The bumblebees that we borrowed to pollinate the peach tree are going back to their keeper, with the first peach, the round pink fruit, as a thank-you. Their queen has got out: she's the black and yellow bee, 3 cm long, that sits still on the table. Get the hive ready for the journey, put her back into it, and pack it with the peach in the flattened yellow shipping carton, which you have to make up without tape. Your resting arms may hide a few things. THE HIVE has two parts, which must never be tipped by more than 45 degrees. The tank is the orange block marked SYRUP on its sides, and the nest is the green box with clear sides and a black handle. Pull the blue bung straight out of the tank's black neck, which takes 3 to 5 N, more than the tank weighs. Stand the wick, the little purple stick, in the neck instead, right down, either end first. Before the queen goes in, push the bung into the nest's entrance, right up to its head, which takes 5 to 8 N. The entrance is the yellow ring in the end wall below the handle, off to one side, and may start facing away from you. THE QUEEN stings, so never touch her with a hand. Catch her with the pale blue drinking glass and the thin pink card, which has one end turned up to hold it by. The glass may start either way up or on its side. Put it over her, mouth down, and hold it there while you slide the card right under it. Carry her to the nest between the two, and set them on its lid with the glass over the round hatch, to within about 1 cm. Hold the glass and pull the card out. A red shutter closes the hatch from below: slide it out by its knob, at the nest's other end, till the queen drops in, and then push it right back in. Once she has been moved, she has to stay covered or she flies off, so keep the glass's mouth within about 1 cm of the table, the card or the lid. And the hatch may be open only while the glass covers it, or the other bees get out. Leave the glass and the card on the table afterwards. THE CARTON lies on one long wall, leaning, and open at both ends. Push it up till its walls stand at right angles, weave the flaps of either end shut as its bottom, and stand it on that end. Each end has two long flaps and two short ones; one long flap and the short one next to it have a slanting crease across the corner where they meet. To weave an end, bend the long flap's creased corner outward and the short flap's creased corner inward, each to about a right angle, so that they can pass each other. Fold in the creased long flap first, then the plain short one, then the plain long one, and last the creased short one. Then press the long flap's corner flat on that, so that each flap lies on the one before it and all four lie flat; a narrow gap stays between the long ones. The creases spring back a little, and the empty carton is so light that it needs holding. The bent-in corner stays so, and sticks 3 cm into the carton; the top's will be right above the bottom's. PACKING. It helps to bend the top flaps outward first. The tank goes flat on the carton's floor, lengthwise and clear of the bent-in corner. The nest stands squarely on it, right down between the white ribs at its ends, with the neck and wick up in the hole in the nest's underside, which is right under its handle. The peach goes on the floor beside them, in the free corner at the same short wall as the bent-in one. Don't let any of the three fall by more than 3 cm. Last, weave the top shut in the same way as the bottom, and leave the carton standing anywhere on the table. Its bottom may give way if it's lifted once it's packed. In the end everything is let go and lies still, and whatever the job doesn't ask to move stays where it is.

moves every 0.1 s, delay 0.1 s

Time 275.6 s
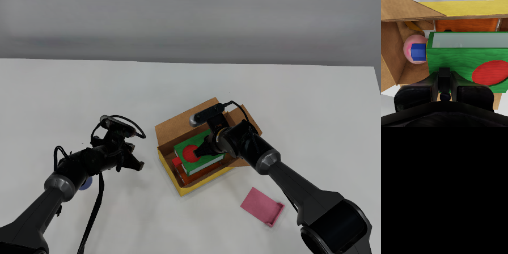C565 R520725346482593533412500453014 L467720339529582549413502550000

R498522497
R498523497
R499521496
R498519497
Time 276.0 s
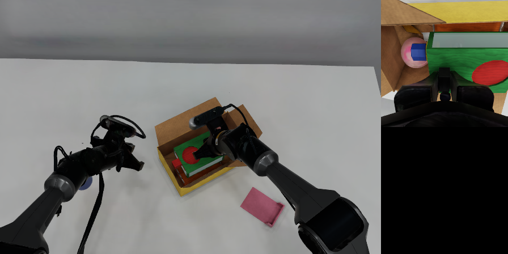C565 R520729346482592534412500453014 L467720339529582549413502550000

R498518498
R498516498
R497516498
R497517498
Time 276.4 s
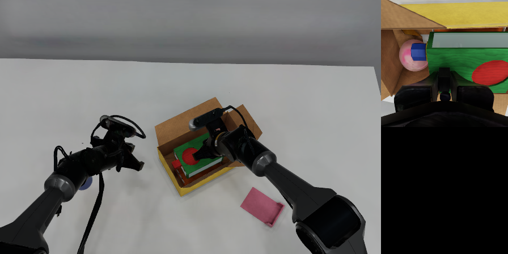C565 R520732347482592534412500453014 L467720339529582549413502550000

R498516498
R498513498
R498510497
R498509497
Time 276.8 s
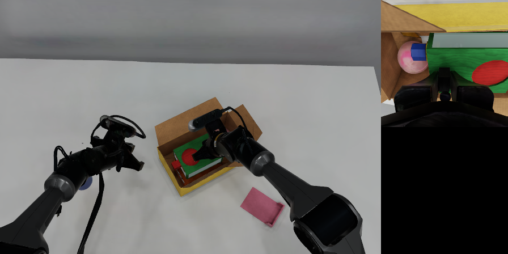C565 R520734347482593533412500453014 L467720339529582549413502550000

R498509497
R498509497
R499508497
R500505498
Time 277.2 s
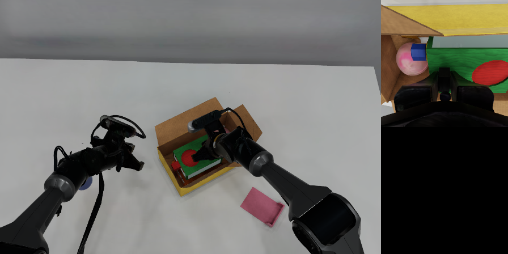C565 R519735346482593533412500452014 L467720339529582549413502550000

R500502499
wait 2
R501502499
R501503498
R501503498
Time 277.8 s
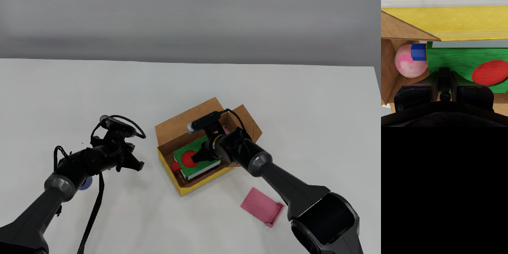C565 R519736346483593532412500452014 L467720339529582549413502549000

R500503498
R500502499
R500503499
R500503500
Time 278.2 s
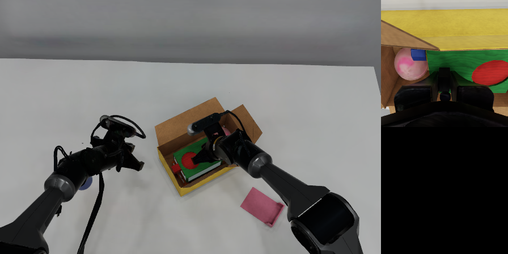C565 R520737345483593532412500452014 L467720339529582549413502549000

R500503500
R500504500
R500504500
R500506500
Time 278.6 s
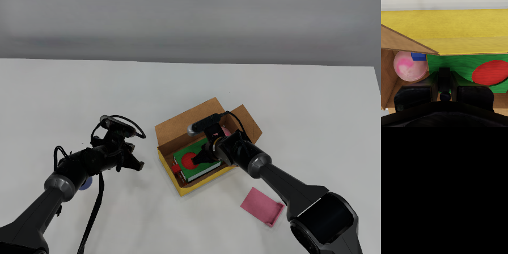C565 R519738345483593532412500452014 L467720339529582549413502549000

R500507501
R500505501
R500503500
hold
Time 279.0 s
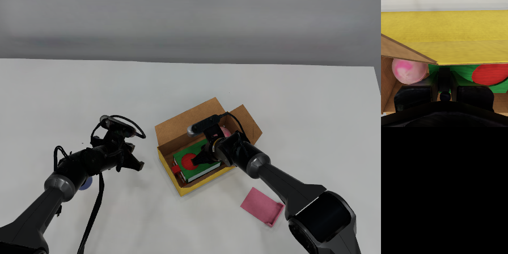C565 R519740346483593532412500452014 L467720339529582549413502549000

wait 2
R500504500
R500508500
R500511500
R500512500
R500508500
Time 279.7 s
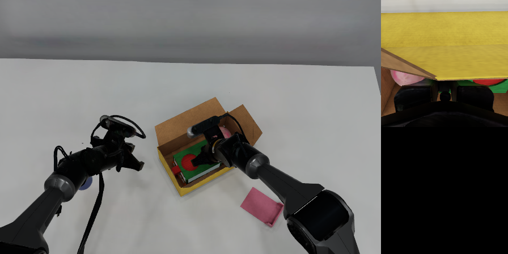C565 R519742346483593532412500452014 L467720339529582549413502549000

R500504500
R500504500
R500504500
R500504500499500500514
R500504500499500500514
R501503500499500500511
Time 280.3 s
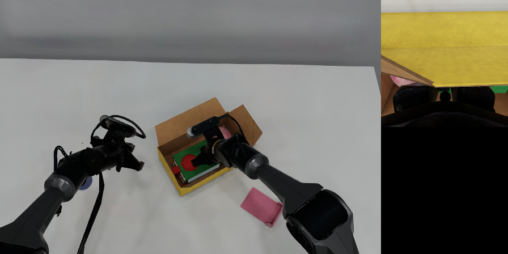C565 R519743346482593533412500452021 L467720339529582549413502549000

R501502499
hold
hold
hold
hold
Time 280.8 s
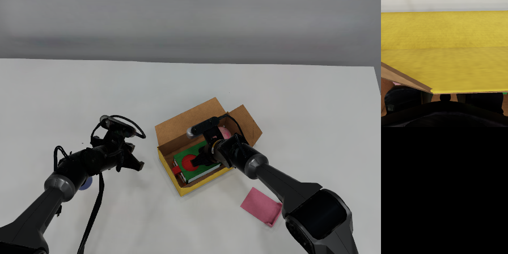C565 R519743346482593533412500452026 L467720339529582549413502549000

R502486499
R502471499
R502471499
R508469497501496500495 L515501506502504498500
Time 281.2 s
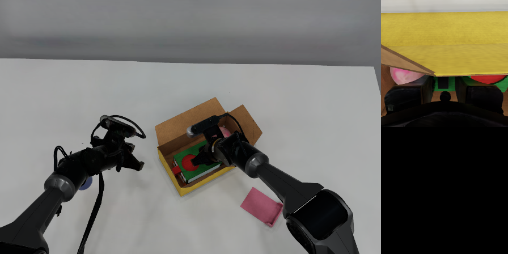C565 R519740346483593531412500452026 L467720339529582549413502549000

R514472495502493501495 L529501511504508495500
R519474493502491500500 L539502517506512493500
R525476491501488500492 L544502520507513492500
R528477489501486500492 L545502521508513492500
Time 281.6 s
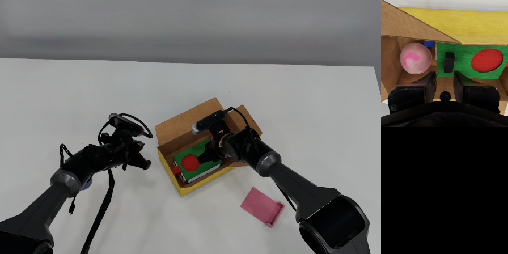C565 R523732345480593532416500446020 L475720342538579549418505557000

R530477488501484500500 L545502521508513493500
R530477487501483500494 L545502520508513493500
R530477487502483500494 L546502519507513493500
R530477486502483501500 L546503517506514492500
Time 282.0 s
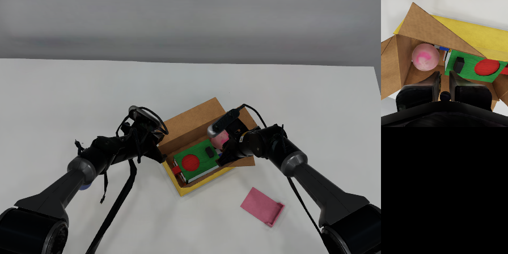C565 R532725343474592529426500432010 L488721349551571550426505567000

R527481486501484501500 L548503515506515491500
R525485487501485500500 L549503514506515491500
R523489487500487500500 L549502514506515491500
R519501488500489500492 L550501514506515491500
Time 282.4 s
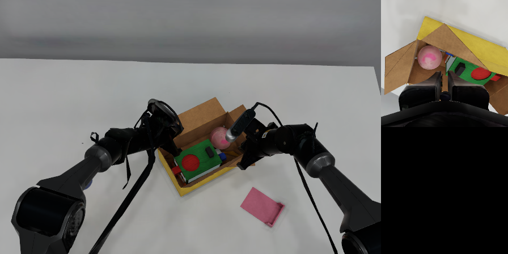C565 R541719340468591526439501421008 L502723355563563546437506577000

R515512490500491501492 L550501514506515491500
R512519491500492501500 L549501513506515491500
R507523493501494500500 L549502512506515491500
R503526494501497500500 L548502512506515491500
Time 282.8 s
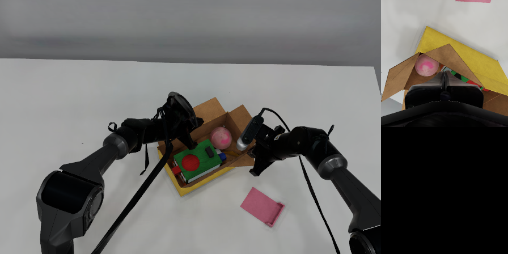C565 R546723337465591522448500415000 L516724361574554540449505586000

R501528494 L546501510506515491500
R500521495 L535501505504511493500
R499515496 L530500503503510495500
R498511496 L527501502502509495500
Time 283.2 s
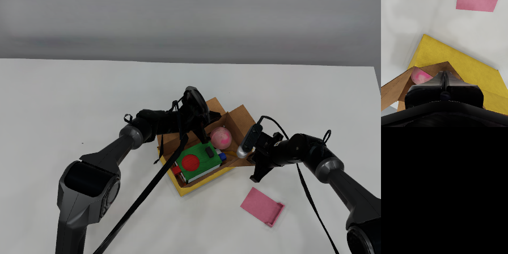C565 R547730336464591521449500414000 L527725366582546534460503592000

R497510496 L526500502502509495500
R497510495 L523502500501508496500
R497509495 L520503498501507497500
R498509494 L517502497501506498500
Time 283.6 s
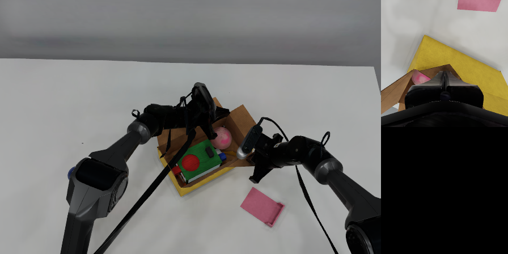C565 R547732336464590523448501414000 L533725369586541530466502594000

R498509494 L515502497500506498500
R498510493 L515502497500506498500
R497510493 L515502497500506498500
R498510493 L515502496500505498500
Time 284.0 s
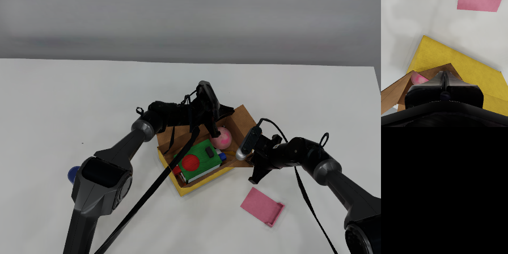C565 R546733336464590524448502414000 L537725370588538527470500595000

R498509493 L512502494500504498500
R499507493 L509502493499504499500
R499507493 L507502494499503499500
R499507493 L506501494499503499500
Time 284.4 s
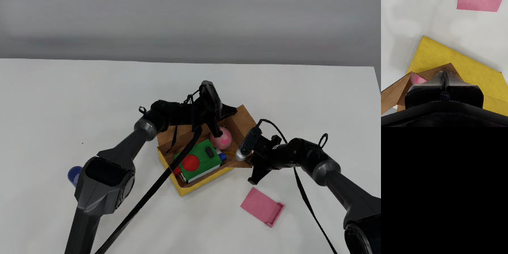C565 R546733336464590524448502415000 L538726370589538526471500596000

R499507493 L506501494499503499500
R499506494 L506501494
R499505495 L505501495
R499503497 L504501497
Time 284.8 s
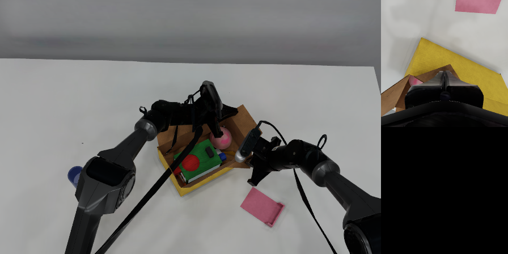C565 R546734335464591523448501415000 L539726369589537525473501596000

L502501498
hold
R500498501
R500498501
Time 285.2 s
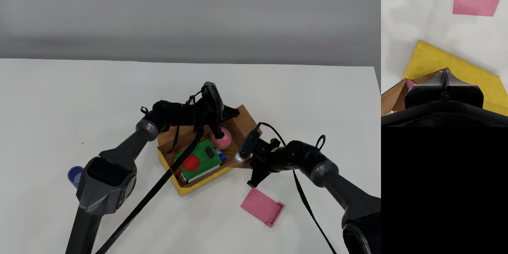C565 R546735334465591522449500414000 L540726369590537524474502597000

R500498501
R500498501
R500498501
R500498501
R500498501
R500498501
R505490499
R511482497
R509483497
R508489498
R513493511502496504500
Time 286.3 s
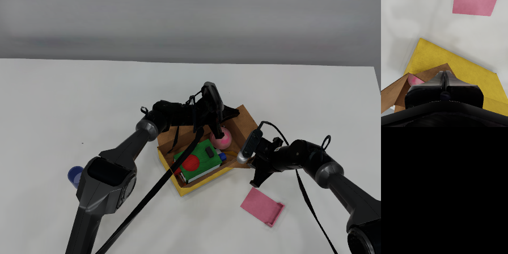C565 R547732333464591522449501414000 L540726369590537524474502597000

R520493524504492508500
R523492531506490510500
R524492534506490512500
R523493534505489512500
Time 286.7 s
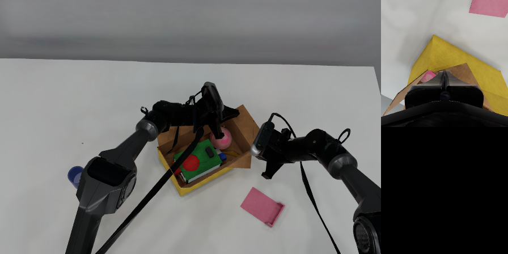C565 R554730342454586523457501410000 L540726369590537524474502597000

R521493531505489512500
R519495530505490512500
R517497530504490512500
R506506527503491510500
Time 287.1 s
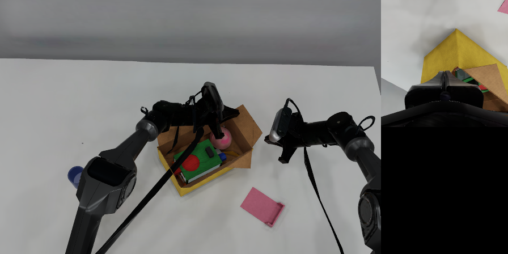C565 R561729353441578521467501406000 L540726369590537524474502597000

R496514522503493508500
R491512512502496505500
R490506505501498504500
R485494498
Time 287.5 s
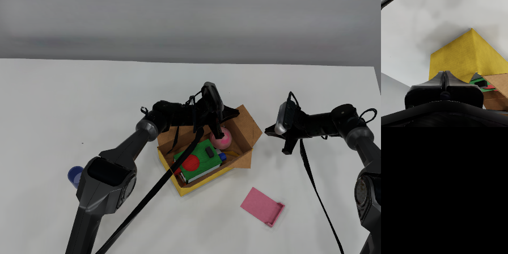C565 R560733358435573520472501404000 L540726369590537524474502597000

R480487493
R478483489
R478481488
R479482489
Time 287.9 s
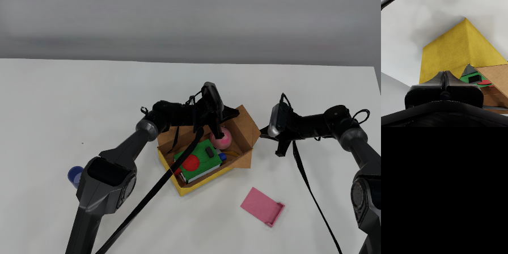C565 R553730355434573518474501403000 L540726369590537524474502597000

R480485489
R480491491
R481495493
R483498496
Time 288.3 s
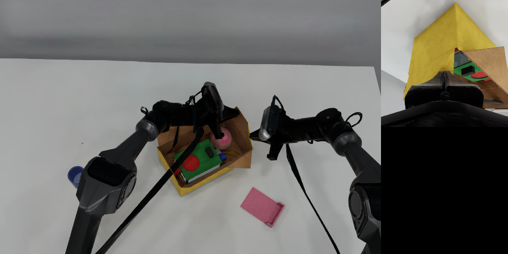C565 R548728352434573519474501403000 L540726369590537524474502597000

R489498498
R492499501
R494500503
R494501504
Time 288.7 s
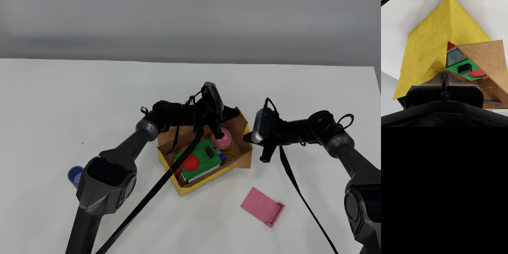C565 R543728351434573519474501403000 L540726369590537524474502597000

R493502504
R493504505
R493505505
R496504505
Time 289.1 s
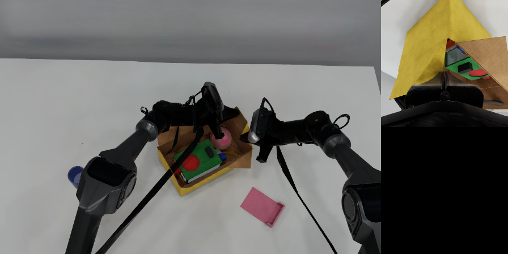C565 R541729351434573519474501403000 L540726369590537524474502597000

R498502505
R500500505
R500499505
R501499504
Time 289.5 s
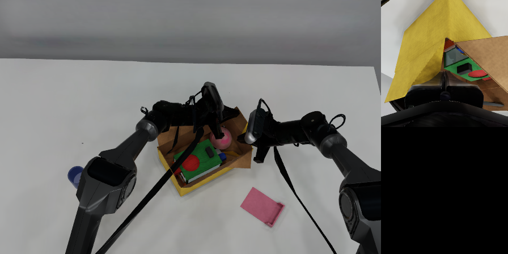C565 R540730351434573518474501403000 L540726369590537524474502597000

R501499505
R501499504
R501499504
R501499503
R501499502
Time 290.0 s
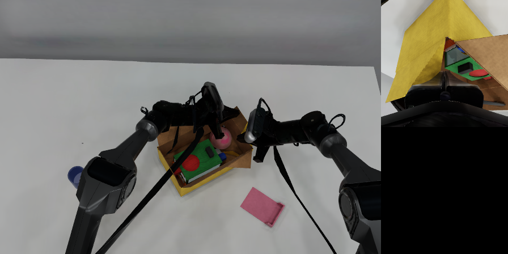C565 R540730351434572519473501404000 L540726369590537524474502597000

hold
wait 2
L486495497500499501500
L473490493500498502500
L472487494
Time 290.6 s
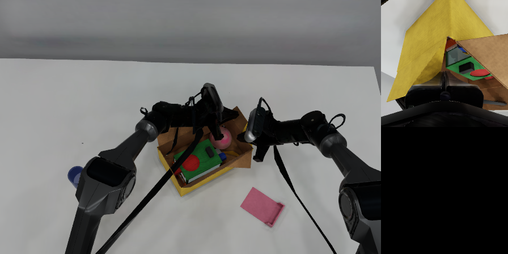C565 R540730352434572519473501404000 L539727367589539523474503597000

L468485493499494502500
L465487489496490504500
L463490486495488506500
R503493492499502500500 L461492486495487507500
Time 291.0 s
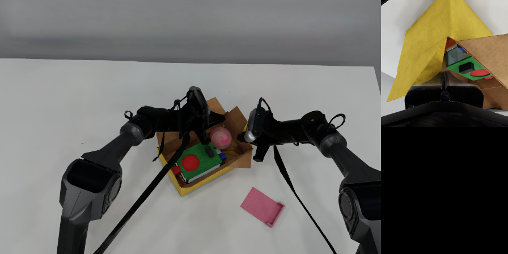C565 R540730352434572519473501404000 L528724362586543526469505595000

R506485484499504500500 L459494486496487507500
R508479478499505499500 L458495484496487507500
R505481481499504500500 L468495491497489505500
R503483477498506499500 L468495491498489505500
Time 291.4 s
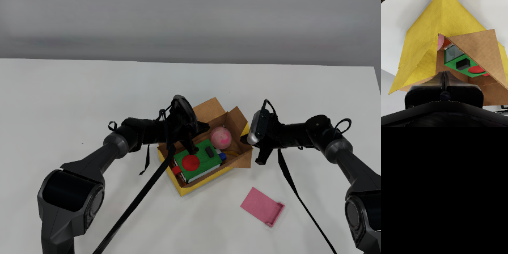C565 R542725348435573523468501405000 L517722355580551532458508590000

R502484471498510498500 L464495488498488505500
R501482466497512498500 L459496484497487506500
R499486473498508498500 L468497489498490505500
R497488474498509499500 L467497490498489505500
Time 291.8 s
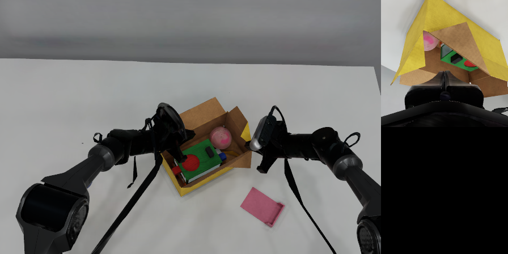C565 R543719341440574530456500410000 L507721349573557538449508586000

R496490472498510498500 L464497487497488506500
R497490468497512497500 L459497483496486508500
R497493476498509498500 L468498488497489506500
R493499478498509498500 L467499488497489507500
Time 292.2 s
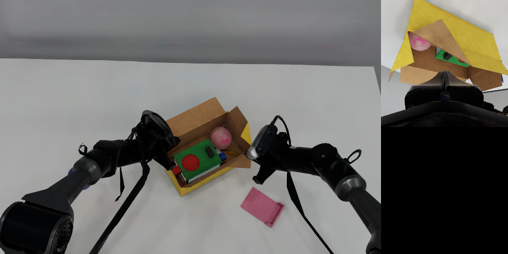C565 R542714332445575536444499417000 L495719343564563544438508578000

R490504478498510497500 L464499485496488508500
R487506476497513497500 L458498481495486509500
R490505481498509498500 L467499487496489507500
R488509486498508498500 L466499488496489507500
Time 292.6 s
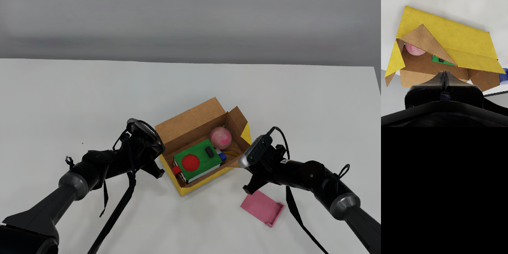C565 R538716326452578541433498425000 L485718337554570547429507570000

R486514488498508497500 L463499486496488507500
R482518488498511497500 L458498482495486508500
R486516489498507497500 L467499488497489507500
R489517492498506498500 L466498488497489507500
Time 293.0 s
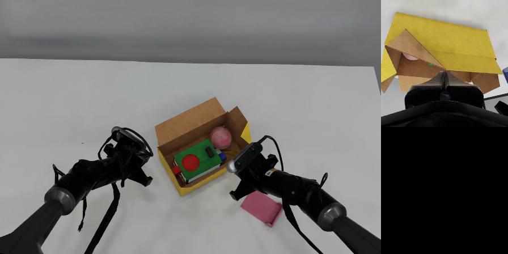C565 R534718324457579545426498432000 L477718331545575548423507563000

R491518493499504497500 L462498486497488508500
R489519493499505497500 L457497482496486508500
R493515494499503497500 L467498487497489507500
R492515494499503497500 L481499493499494504500
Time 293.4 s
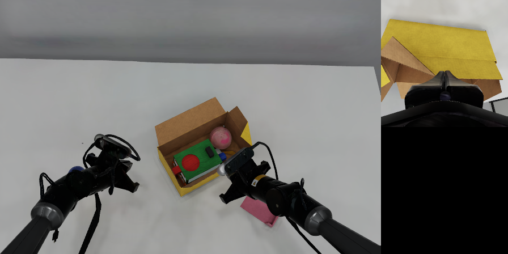C565 R530722322462580547421498439000 L464717325532581549414503551000

R491516494499503497500 L492499499500497502500
R489517494499505498500 L496499501
R488516495499504498500 L497498502
R486515496499504498500 L497498502
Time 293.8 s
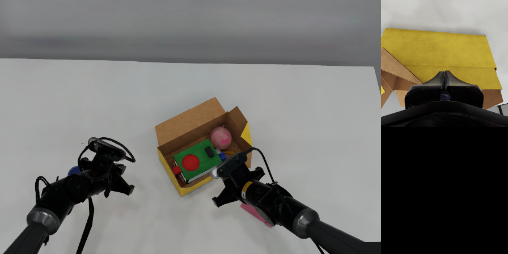C565 R528726321466581548418499443000 L463718324530582548413502550000

R485515496500505498500 L497498502
R486514496500505498500 L498499502
R489513497500505497500 L499499502
R492507503500503496500 L499499502
